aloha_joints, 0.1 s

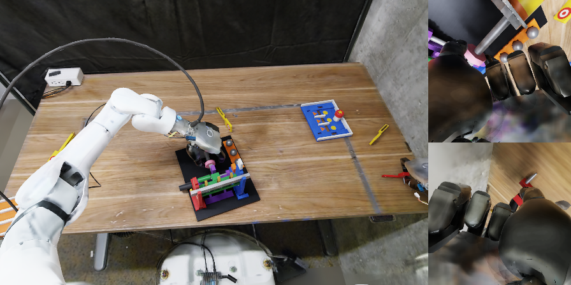R joints -103 -54 32 -91 -57 4 -8, 396 -659 38, 26 -30 -92, -92 20 -33, 10, tips -14 -155 235, -14 -173 236, 3 -143 142, 23 -147 143, 40 -148 124. L joints 2 30 58 -68 58 -68 -8, 483 9 79, -1 3 -100, 24 -97 -3, 32, tips -44 146 232, -44 188 232, -19 151 138, 1 153 133, 18 163 120. Camera 34 36 875, 55 -5 -83, -10 -100 0
[0.039, 0.525, 1.018, -1.187, 1.011, -1.184, -0.140, 0.34, -0.044, 0.146, 0.232, -0.044, 0.188, 0.232, -0.019, 0.151, 0.138, 0.001, 0.153, 0.133, 0.018, 0.163, 0.120, -1.805, -0.945, 0.556, -1.589, -1.002, 0.078, -0.134, 0.11, -0.014, -0.155, 0.235, -0.014, -0.173, 0.236, 0.003, -0.143, 0.142, 0.023, -0.147, 0.143, 0.040, -0.148, 0.124]

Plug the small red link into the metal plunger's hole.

[-0.016, 0.526, 1.089, -1.151, 1.028, -1.171, -0.071, 0.00, -0.044, 0.146, 0.232, -0.044, 0.188, 0.232, -0.019, 0.151, 0.138, 0.001, 0.153, 0.133, 0.018, 0.163, 0.120, -1.805, -0.945, 0.556, -1.589, -1.002, 0.078, -0.134, 0.00, -0.014, -0.155, 0.235, -0.014, -0.173, 0.236, 0.003, -0.143, 0.142, 0.023, -0.147, 0.143, 0.040, -0.148, 0.124]
